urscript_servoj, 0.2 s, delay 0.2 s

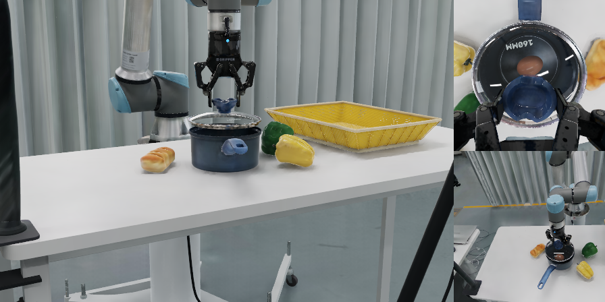R joints 122 -107 -87 -76 90 22, 585 207 148, 0 0 -100, 18 -98 0, 62. Camera 1914 269 342, -97 -4 -23, -4 100 0
servoj([2.1289, -1.8626, -1.5213, -1.3180, 1.5671, 0.3820])
rq_move(77)

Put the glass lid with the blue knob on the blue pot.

servoj([2.1308, -1.8760, -1.5489, -1.2773, 1.5670, 0.3844])
rq_move(192)
